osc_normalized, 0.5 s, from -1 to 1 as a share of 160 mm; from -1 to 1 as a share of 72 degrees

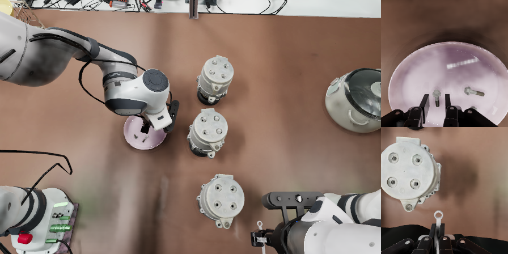R -53 -173 250, 1 13 -99, 2 -99 -13, 7. L 333 189 29, 4 23 -97, -98 19 0, 27. Camera -2 20 838, 37 -1 -93, 2 -100 2

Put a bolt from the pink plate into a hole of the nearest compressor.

[0.000, 0.000, 0.000, 0.000, 0.000, 0.000, 1.00, -0.003, -0.001, -0.022, 0.000, 0.000, 0.000, 0.37]
